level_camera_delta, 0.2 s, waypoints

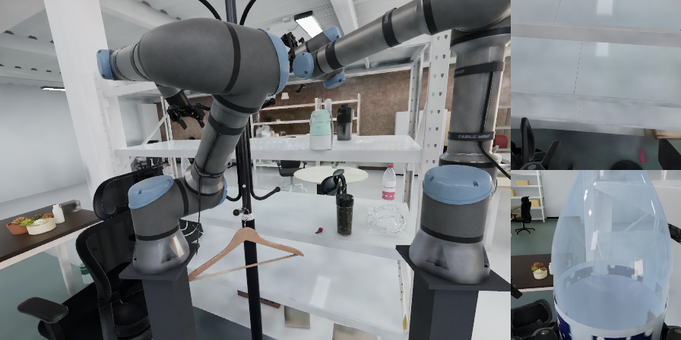R 46 -165 1053, -80 29 52, 54 -1 84, 70. L -255 21 994, 25 80 54, 92 -2 -39, 87. Camera 588, -1 21 98, 100 7 0

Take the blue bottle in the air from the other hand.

R485535500500497500460 L508510502503506500501
